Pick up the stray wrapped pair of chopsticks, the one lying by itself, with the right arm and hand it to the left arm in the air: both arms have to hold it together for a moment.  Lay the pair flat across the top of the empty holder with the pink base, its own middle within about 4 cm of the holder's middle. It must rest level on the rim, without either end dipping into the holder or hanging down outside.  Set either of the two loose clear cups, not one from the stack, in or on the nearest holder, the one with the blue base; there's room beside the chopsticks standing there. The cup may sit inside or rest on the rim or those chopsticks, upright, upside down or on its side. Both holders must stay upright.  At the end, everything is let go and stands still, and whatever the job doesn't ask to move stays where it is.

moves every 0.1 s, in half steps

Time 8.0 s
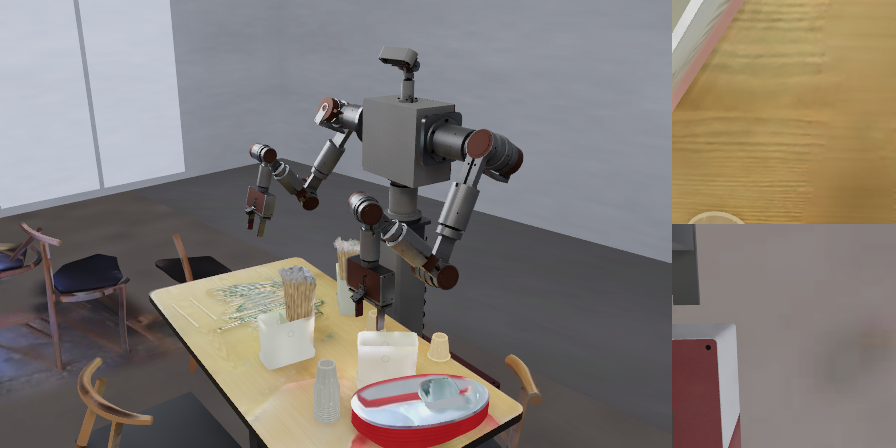C520 R422709791479597488446499584084e474693844 L523701598501600499444501583084e576679625

R503496489500508497500
R505496483500516497500 L507504498
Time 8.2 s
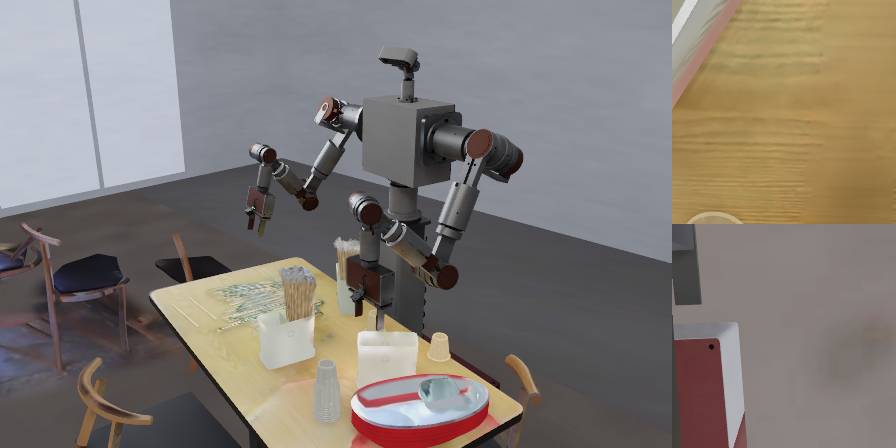C520 R423709790480597489450499587084e474693841 L523701598500600499444501583084e576679626

R512494456498534493495 L507504498
R518494434500550489495 L504502498
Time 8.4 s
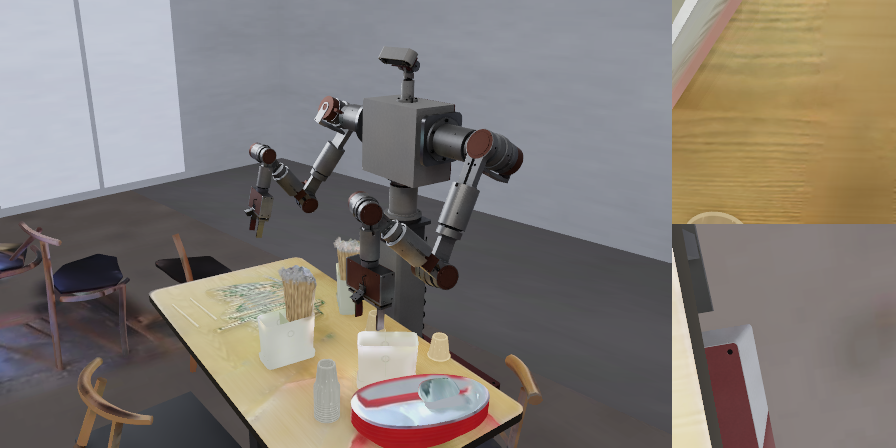C520 R424708784481598492465501594081e474693833 L523701598500600499444501583084e576679626

R522500416498558487493 L504502498
R525506410498564487495 L504502498
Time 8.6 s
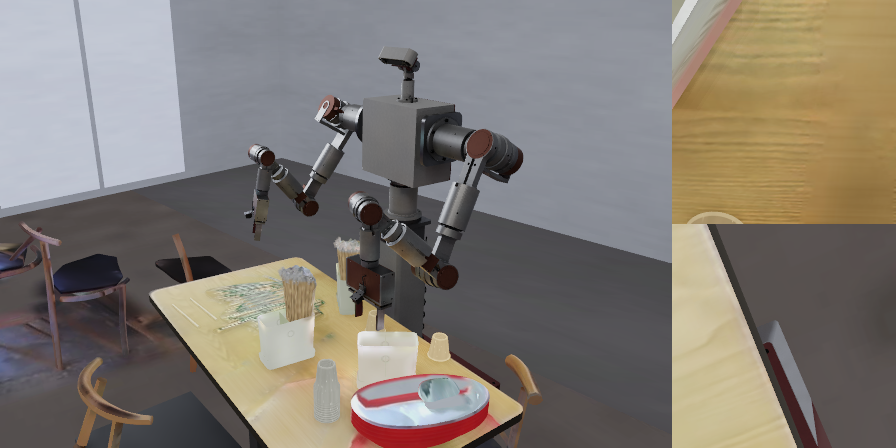C520 R426708775484599496488502599076e475692820 L523701598500600499444501583084e576679626

R530506410498564484494
R533506410498564484495
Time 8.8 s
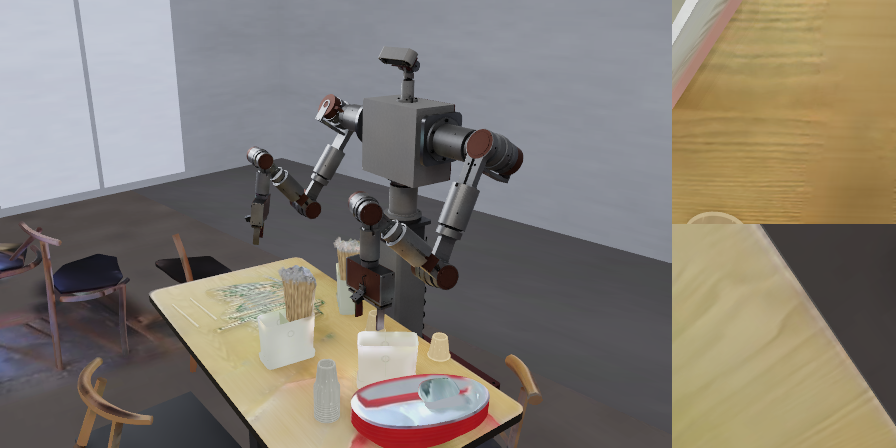C520 R429708766489599499513503599072e478690808 L523701598500600499444501583084e576679625

R540506411498564484494
R543506414498564484495
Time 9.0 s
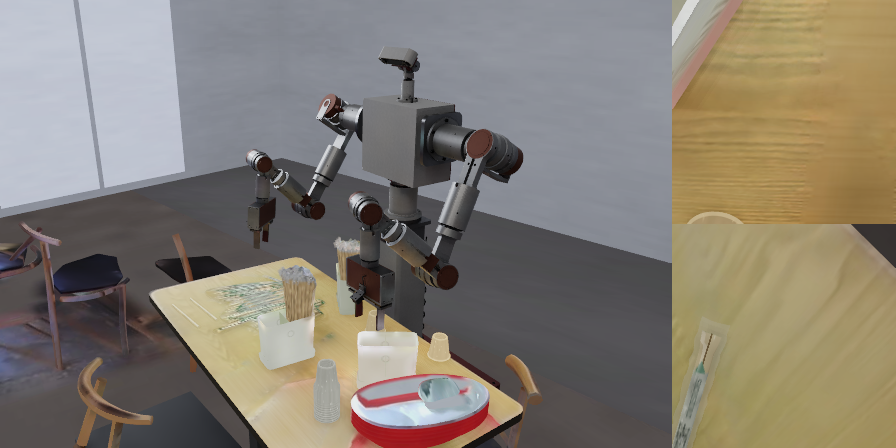C520 R433709756494600501538502593068e482688797 L523701598500600499444501583084e576679625

R546504417498556487494
R545504421500550489495
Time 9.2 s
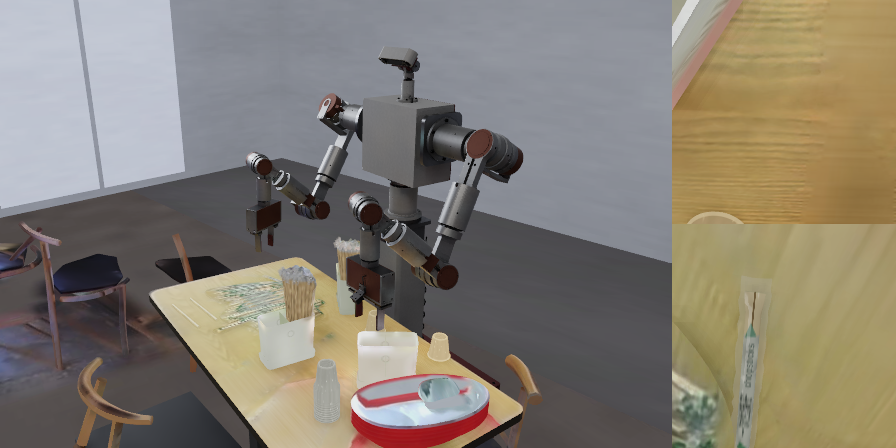C520 R437709748498600501556500583063e486685788 L523701598500600499444501583084e576679625

R535504443500528492500e516484466
R526504461498506496500e498496493
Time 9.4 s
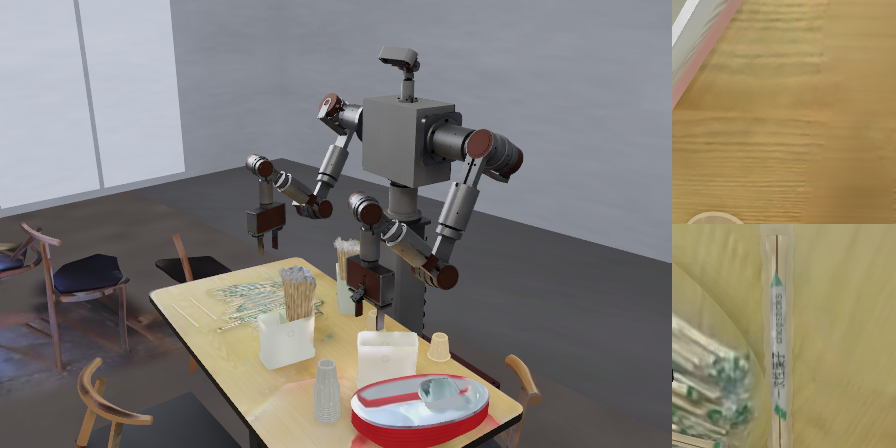C520 R441709742501600501563499578063e488683784 L523701598500600499444501583084e576679625

R511504486
R504504498
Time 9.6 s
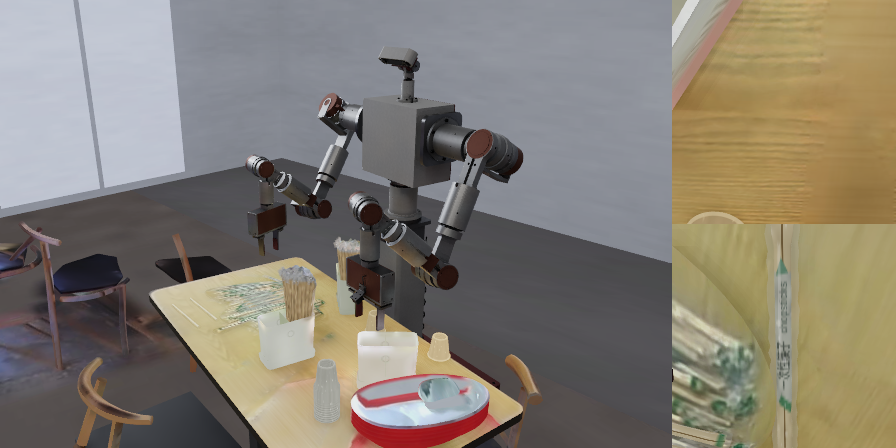C520 R441709740501600501563499578063e487683784 L523701598500600499444501583084e576679625

R502506504
R503506503
R503504503
R503504503
R502506504
R502506504
R503506503
R503504503
R502504504
R502506504
R503506503
R503504503
R502504504
R500506503
R501506501
R503504503
R503504503
R503506503
R502506504
R502506504
R502504504
R503504503
R503506503
R503518503500498500495
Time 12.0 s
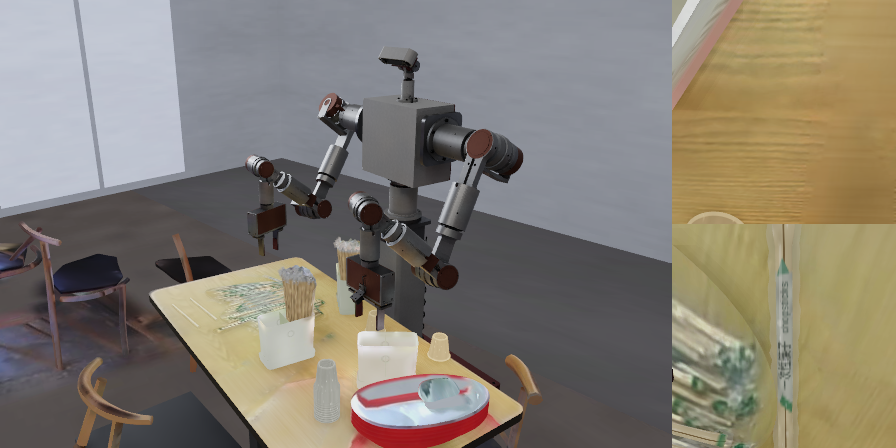C520 R441709740500600500563500578061e487683784 L523701598501600499444501583084e576679625

R503530503500498500495
R504562501501500499483
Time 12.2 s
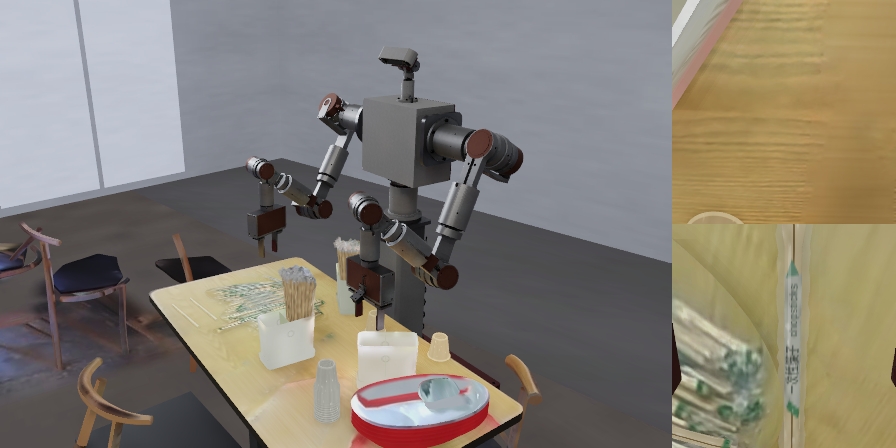C520 R441712739499600500562500578053e488684786 L523701598501600499444501583084e576679625

R506588500501500499484e514528544
R507592504500498497485e510530551
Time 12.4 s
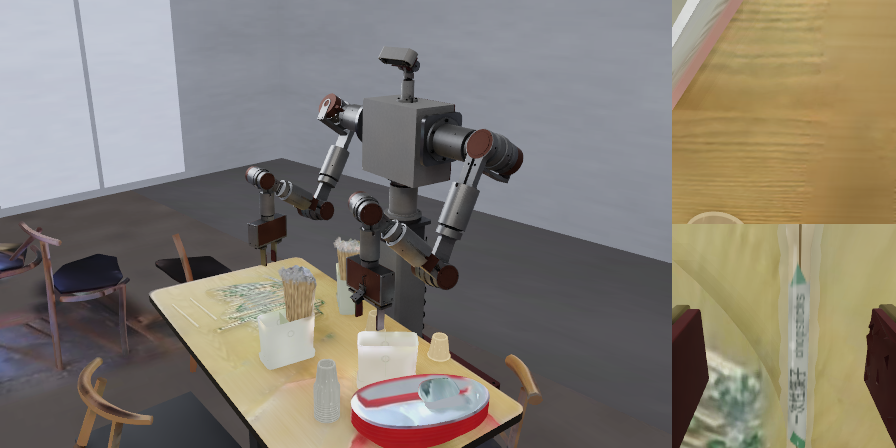C520 R441721739500600500562500579039e490686789 L523701598501600499444501583084e576679625

R504586507500498500490
R503564506
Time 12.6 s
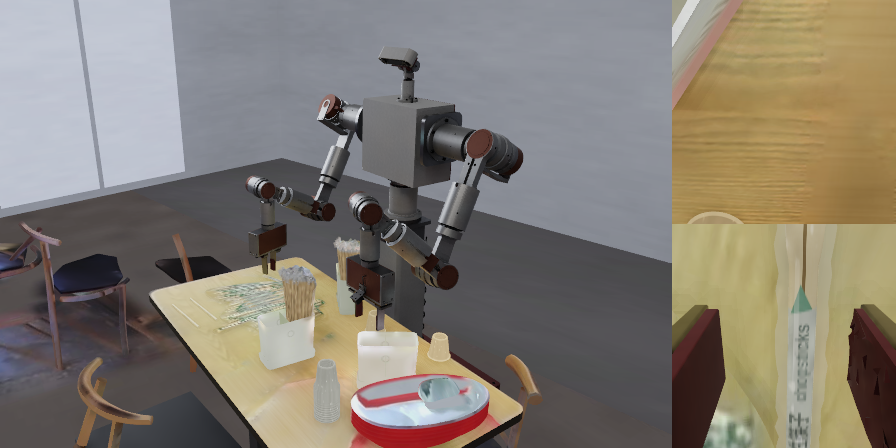C520 R441729739499600500561500579033e491688792 L523701598501600499444501583084e576679625

R504546504
R504528504e491508521
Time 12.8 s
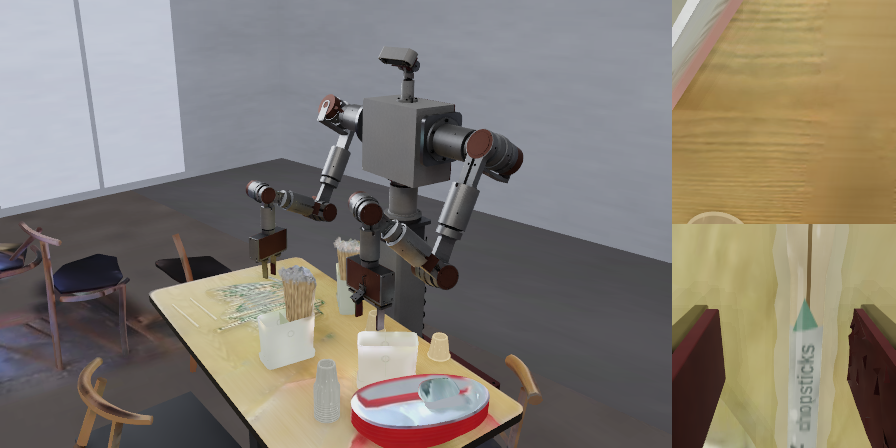C520 R441732739499600500561501579033e492689794 L523701598501600499444501583084e576679625

R504518504e486508520
R500510506
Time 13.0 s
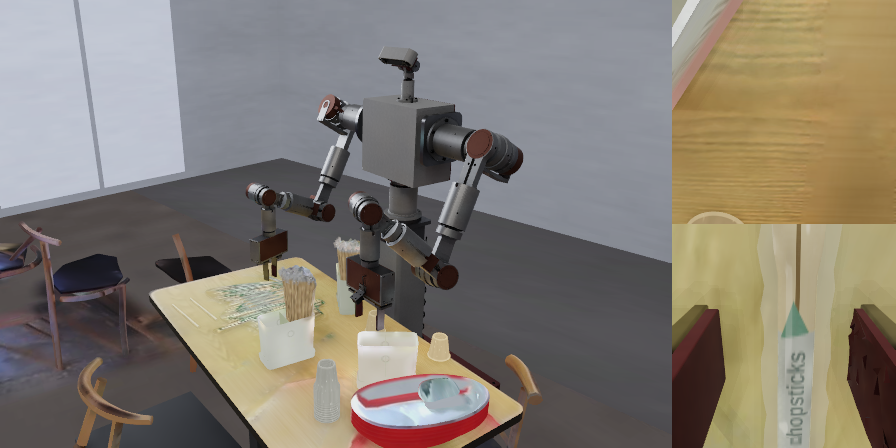C520 R442734739499600500561500579033e490690796 L523701598501600499444501583084e576679625

R502506504
R503504506
R503504506
R501504501
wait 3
R503502503
hold
R501502501
R503504503
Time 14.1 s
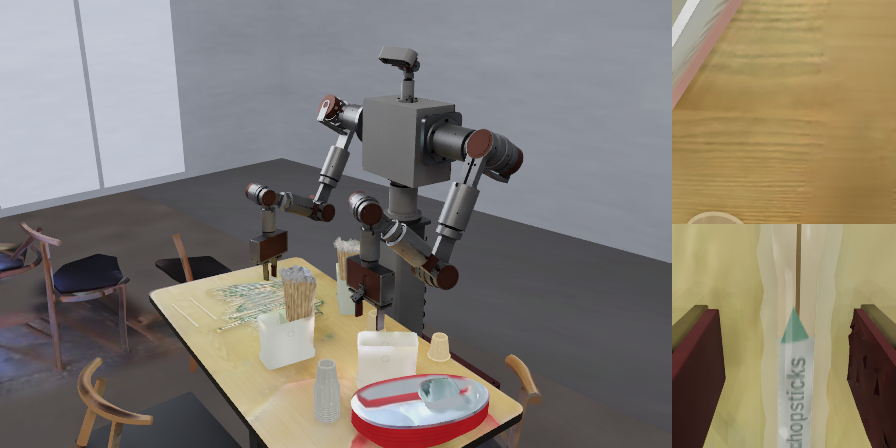C520 R442734739499600500561500579033e490690796 L523701598501600499444501583084e576679625

R503504503
R502504504
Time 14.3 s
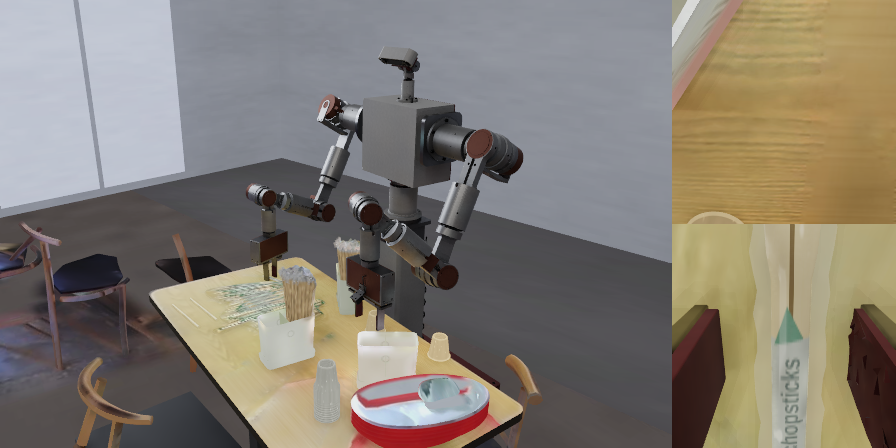C520 R442734740500600500561500579033e490690797 L523701598501600499444501583084e576679625

R502504504e488504513
R501504501e485504513
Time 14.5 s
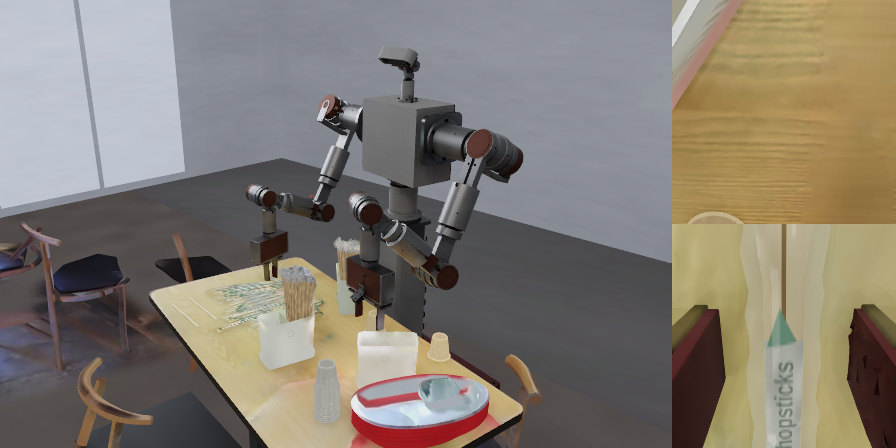C520 R442735740500600500561500579033e490691798 L523701598501600499444501583084e576679625

R500506503
R500500500
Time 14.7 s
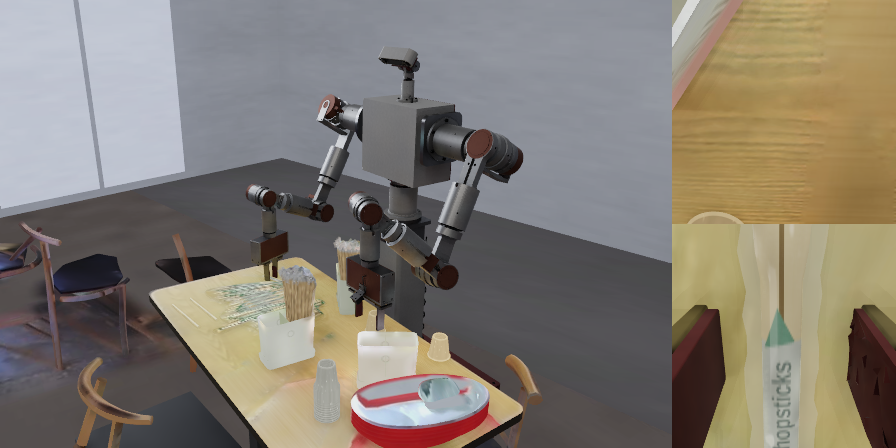C520 R442735740500600500561500579033e489691798 L523701598501600499444501583084e576679625

R500500500
hold
R501500501
R501498501
hold
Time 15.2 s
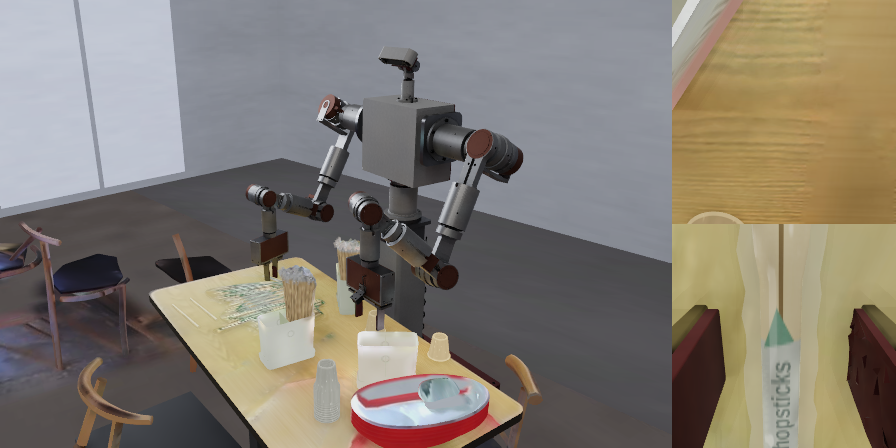C520 R442735740500600500561500579033e489691798 L523701598501600499444501583084e576679625

R501500501500500500467
R501500501500500500467
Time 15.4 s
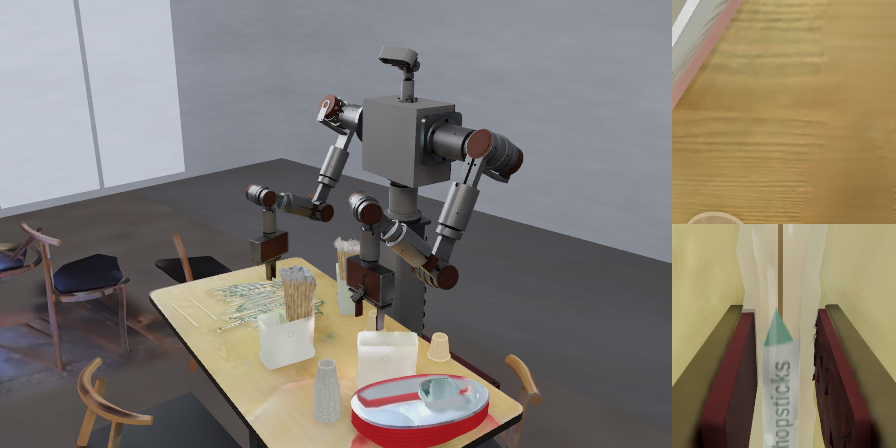C520 R442735740500600500561500579012e489691798 L523701598501600499444501583084e576679625

R501500501500500500486
R501500501500500500491
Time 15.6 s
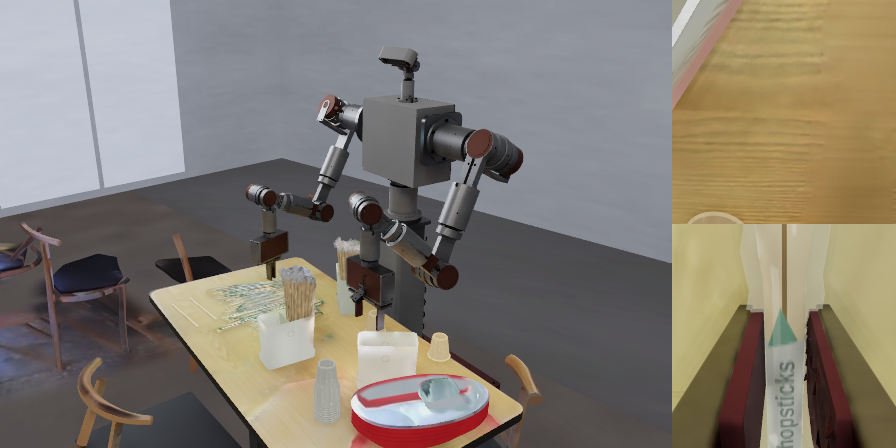C520 R442735740500600500561500579010e489691798 L523701598501600499444501583084e576679625

R500500500500500500491
R500502500500500500491
hold
R501488501 L494492503500508503500
